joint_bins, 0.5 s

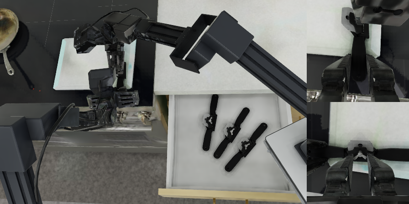R joints 30 65 -44 13 58 -47, 507 36 46, 5 26 -96, 94 -35 -5, 23. L joints -30 47 26 -12 -31 8, 442 64 26, 68 -28 -68, -38 -92 -1, 24. Camera 2 3 850, 39 -2 -92, -42 -90 -16

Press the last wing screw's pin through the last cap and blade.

129 136 117 127 132 130 50 128 128 128 128 128 128 48
